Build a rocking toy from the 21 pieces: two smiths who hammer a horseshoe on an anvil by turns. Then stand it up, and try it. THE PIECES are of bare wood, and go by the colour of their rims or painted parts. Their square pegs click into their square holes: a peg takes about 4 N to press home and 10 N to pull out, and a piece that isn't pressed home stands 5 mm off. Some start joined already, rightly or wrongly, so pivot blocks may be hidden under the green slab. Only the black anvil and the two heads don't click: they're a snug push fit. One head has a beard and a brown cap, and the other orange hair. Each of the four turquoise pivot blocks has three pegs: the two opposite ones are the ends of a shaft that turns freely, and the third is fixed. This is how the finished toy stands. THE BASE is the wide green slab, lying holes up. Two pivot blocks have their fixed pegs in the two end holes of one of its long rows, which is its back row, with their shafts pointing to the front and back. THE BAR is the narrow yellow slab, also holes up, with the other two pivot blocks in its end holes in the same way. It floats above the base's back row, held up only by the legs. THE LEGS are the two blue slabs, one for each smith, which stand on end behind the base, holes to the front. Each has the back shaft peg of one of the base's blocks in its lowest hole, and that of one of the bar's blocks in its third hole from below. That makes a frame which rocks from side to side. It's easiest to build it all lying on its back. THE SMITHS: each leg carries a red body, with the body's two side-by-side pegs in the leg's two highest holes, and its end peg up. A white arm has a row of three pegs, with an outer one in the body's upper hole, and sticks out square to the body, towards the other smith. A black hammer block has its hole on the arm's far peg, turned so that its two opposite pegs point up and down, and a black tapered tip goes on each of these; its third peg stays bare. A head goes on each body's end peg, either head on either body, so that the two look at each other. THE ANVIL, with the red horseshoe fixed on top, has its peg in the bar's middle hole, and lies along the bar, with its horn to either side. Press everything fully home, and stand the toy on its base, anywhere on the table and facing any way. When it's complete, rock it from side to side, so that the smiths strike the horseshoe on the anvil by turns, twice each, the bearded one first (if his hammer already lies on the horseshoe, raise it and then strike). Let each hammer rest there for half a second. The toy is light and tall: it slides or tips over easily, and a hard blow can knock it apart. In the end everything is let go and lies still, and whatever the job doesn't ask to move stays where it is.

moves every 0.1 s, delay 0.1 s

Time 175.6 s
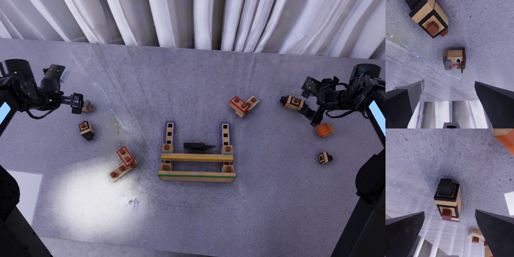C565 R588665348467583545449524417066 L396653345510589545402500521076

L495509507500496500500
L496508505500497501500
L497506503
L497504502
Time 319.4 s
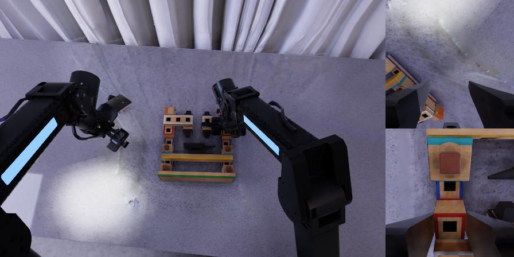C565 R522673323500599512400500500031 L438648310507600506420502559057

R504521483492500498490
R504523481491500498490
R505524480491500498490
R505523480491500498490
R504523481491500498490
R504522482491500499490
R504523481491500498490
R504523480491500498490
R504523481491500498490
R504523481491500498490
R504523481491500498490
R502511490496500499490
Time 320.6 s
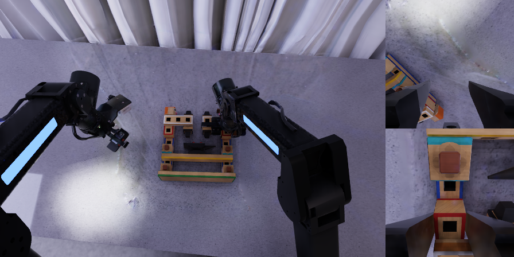C565 R522673323501599511400501500031 L438648310507600506420502559057

R500500500500500500490
R500502499499500500524
R501504497498500499524
R501503497499500499517
R501501498
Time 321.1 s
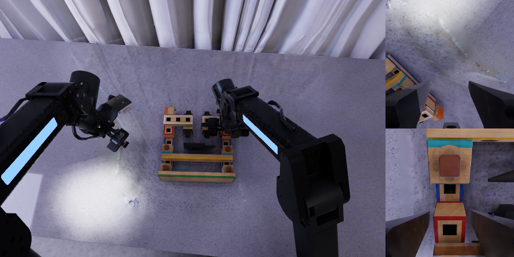C565 R522674322501600510400501500053 L438648310507600506420502559057

hold
hold
hold
hold
hold
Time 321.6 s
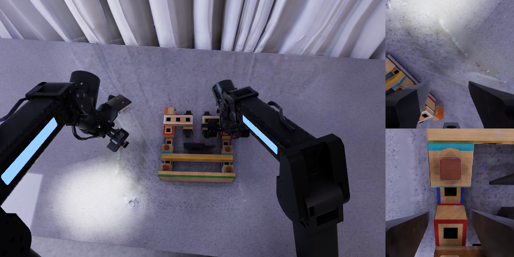C565 R522675321501600509400501500053 L438648310507600506420502559057

hold
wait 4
R500492499
R500483498
R500474496 L509484509500497500495
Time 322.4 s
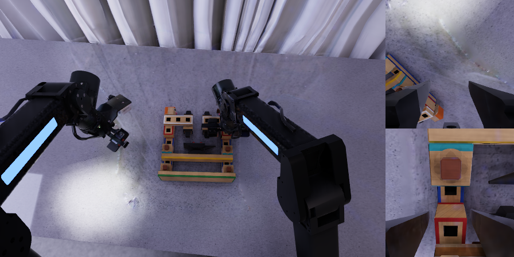C565 R522672321501600510400501500053 L438648310507600506420502559057

R500469496 L518468517500494500495
R498469485496494496500 L519454514501496501500
R496470474494487492500 L514450504501499501500
R495471466493482490500 L508448496502500501500
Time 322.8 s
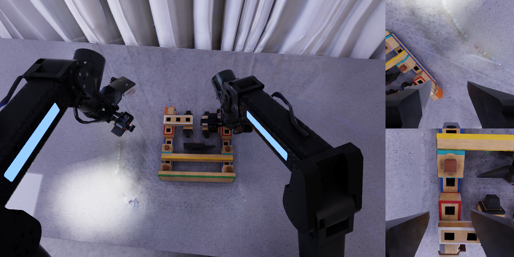C565 R521660317505600508400505494053 L444631317507599511418499557053

R496469466493481489500 L506447493502501501500
R500467468494481489506 L511446490502500501500
R503467468494481489506 L515447487502498501500
R504470470494482490500 L521480493497493500500
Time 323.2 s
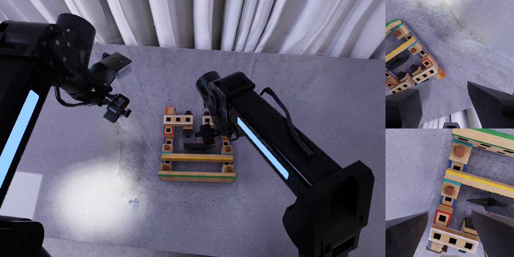C565 R519647306516599504406516469058 L448610316506598517418495556053

R504473473494484491500 L524511502493488499500
R504479478495487492500 L520525506491488499500
R503488485495493495500 L516526506493489500500
R503495491494497497500 L514527507495489500500
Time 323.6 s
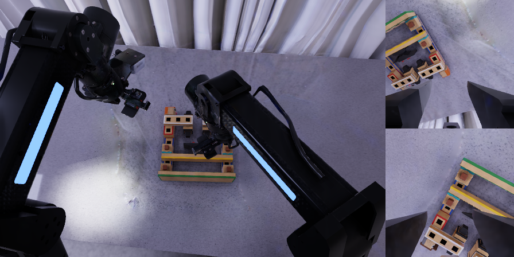C565 R519639298524597502414522454059 L456616317505599509411500546053

R503499493494499498500 L515532509495489500500
R502511501495504501500 L515535508495490500500
R500521509496509504500 L514535507495490500500
R499526514497513506500 L514535506495490500500
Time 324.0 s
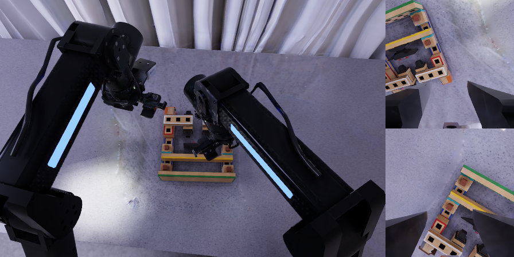C565 R520641299524597496412520456059 L462629319504600503406503534053

R498526516498514507500 L513536505496490501500
R498525516499514507500 L513536503496491501500
R499525516499514507500 L513535502496491501500
R499526516499514507500 L512536500495491502500
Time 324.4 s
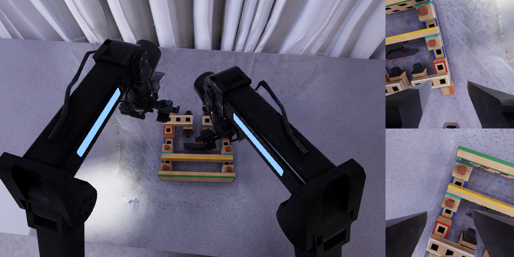C565 R521651305516598493405513472059 L467642320503600497403503523053

R499526516499514507500 L511537499495491502500
R500525515499513506500 L510535498496492502500
R500517510499508504500 L506523498498494501500
R500514508499507504500 L505518498498495501500
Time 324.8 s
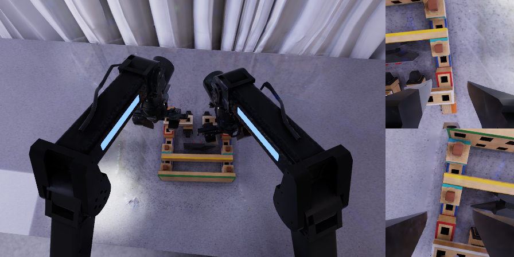C565 R521659310509599491401507487059 L470655319501600491401502513053

R499513507499507504500 L505517498498495501500
R500514507499507504500 L505518497497496502500
R501512505498506503500 L504515496498497501500
R500510504499504503500 L503512497499497501500
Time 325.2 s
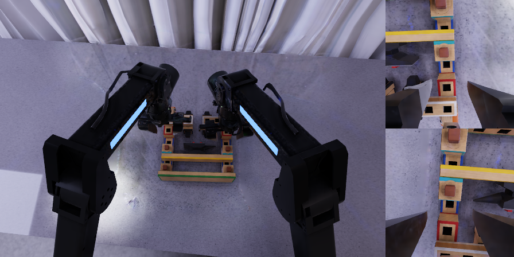C565 R522663313504599491400504494059 L472660319500599489400501508053

R500509503499503502500 L502510498
R500509502499503502500 L503509498499498501500
R500509502498504502500 L502510498498498501500
R501508502498504502500 L501510497498498501500
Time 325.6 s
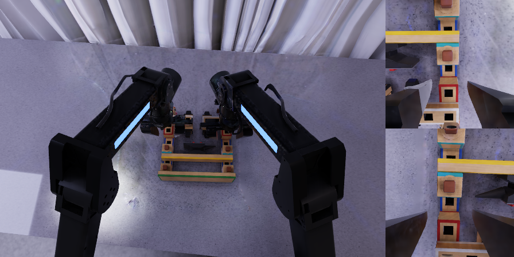C565 R522665314502600491400502498059 L473664318500599489400501505053

R501508501498503502500 L501508498
R500506500 L501505498
R499504500 L501504498
R499504499 L500503498
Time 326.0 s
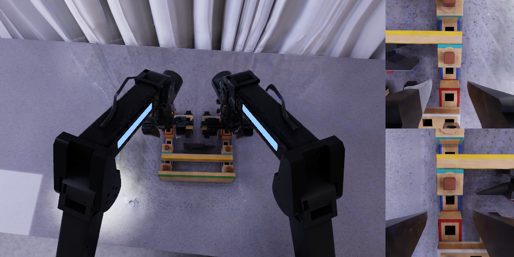C565 R522666315501600491400501500059 L473665318500599488400501504053

R500504498 L500502498
R500503498 L500502498
R500503498 L500502498
R500503498 L500502498
L500501498
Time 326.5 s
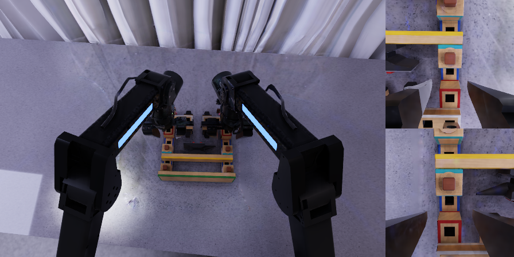C565 R522667315500600490400500500059 L473665318500599488400501504053

hold
hold
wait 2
R500506500 L499506500
R500511499 L499511500
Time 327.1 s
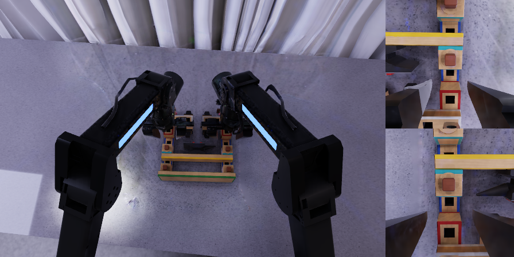C565 R522668314500599490400500500059 L473666317500599487400500504053

R500515499 L500514500
R500514500 L500514500
R500511501 L500511501
R500509500 L501509501
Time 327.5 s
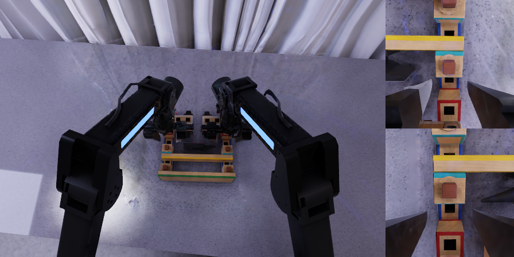C565 R522673314500599489400500501059 L473671317500599487400500504053

R500507500 L501507501
R500507500 L500507501
R500507500 L500508501
R500505500 L500506501
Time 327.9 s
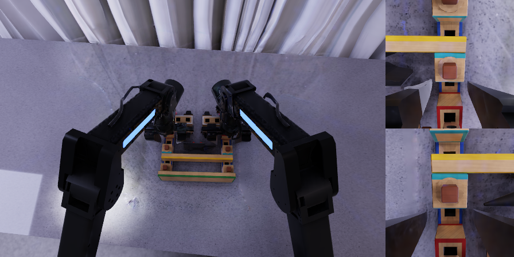C565 R522675314500599489400500501059 L473674317500599487400500504053

R499504500 L500504501
R499503500 L500502501
R500503500500500500460 L500502501500500501465
R500502500500500500460 L500503500500500501465
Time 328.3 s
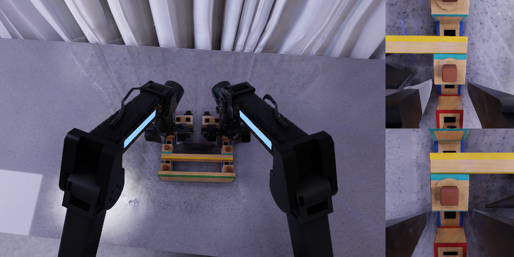C565 R522676314500599489400500501046 L473675317500599487400500504040

R500502500500500500472 L500502500500500500478
R500501500500500500488 L500501500500500500488
R500501500500500500488 L500501500500500500488
R500501500500500500488 L500501500500500500488
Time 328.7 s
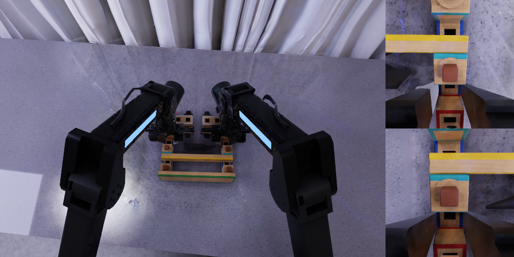C565 R522677314500599489400500501031 L473675317499599487400500504031

R500495500 L500496500
R500490500 L500490500
R500487500 L500487500
R500484501 L500484501
R500479506508500500490 L500478505508500500490
R500473511516500500490 L500473511516500500490
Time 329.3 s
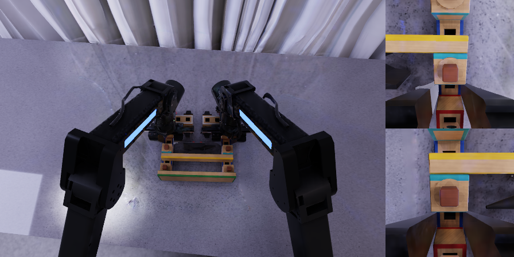C565 R522674313500599490400500501031 L473673316499599488400500504031

R500471516522500499490 L500471517522500500490
R500472518524500499490 L499472520524500500490
R500473518523500499490 L499473519523500500490
R500472519523500499490 L500472520524500500490
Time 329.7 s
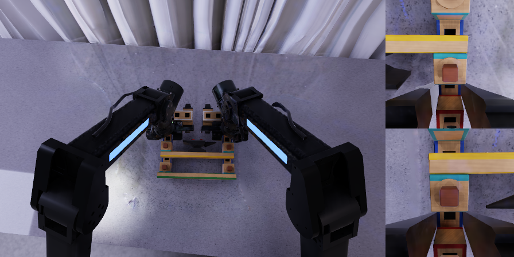C565 R522666316501599513400501501031 L473665319500599511400500504031

R500472520524500499490 L500472521524500500490
R500472519525500499490 L500471521525500500490
R500472520525500499490 L499471521525500500490
R500471521526500499490 L500471522526500500490
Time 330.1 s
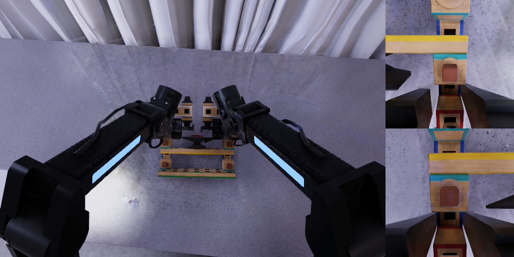C565 R522660320501593537400501501031 L473658322501594535400500504031

R501471521526500499490 L500471522526500500490
R501470520526501499490 L500470521526500500490
R500469521527501499490 L500469521527500500490
R501468521527501499490 L500467522527500500490
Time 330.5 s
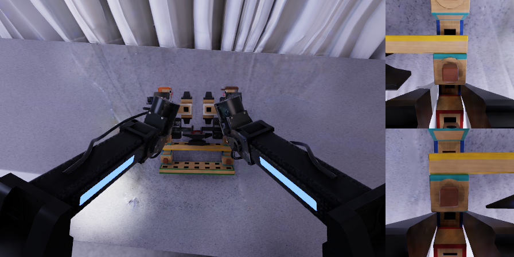C565 R522655323502581559400501501031 L473653325502582557400500505031

R501467520527501499490 L500466521527500500490
R501466519527501499490 L500465520528499500490
R501466518528501499490 L500466519528499500490
R501466517528501499490 L501465519528500500490
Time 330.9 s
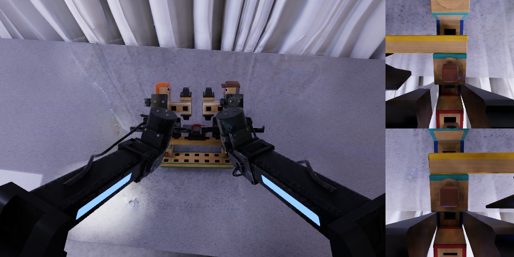C565 R522651327502563578400502501031 L473649328503565576400500504031

R501466516528501499490 L501465518528500500490
R501467515528502499490 L501468516528500500490
R501471513527502500490 L500472514527500500490
R501472512527501500490 L500472513527500500490
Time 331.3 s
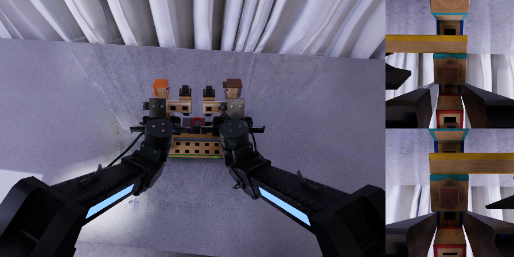C565 R522646330503540592400503502031 L473644331504542591400499505031

R501472511527501500490 L501472512527499500490
R501473510527501500490 L501474510527499500490
R501476507520501500490 L501477507520500500490
R500478503512501501490 L500479504512500499490
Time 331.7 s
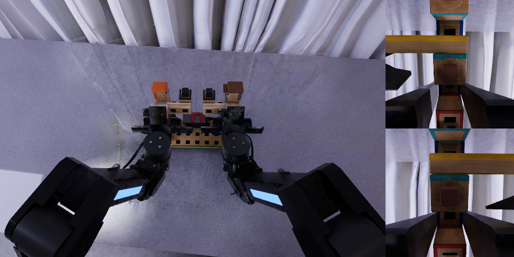C565 R522643333503517598400503502031 L473642333504519598400499504031

R501480502507501501490 L501481503507500499490
R501482502506501501490 L501483503506500499490
R501483502506501501490 L501483503506500499490
R501483502506501501490 L501483503506500499490
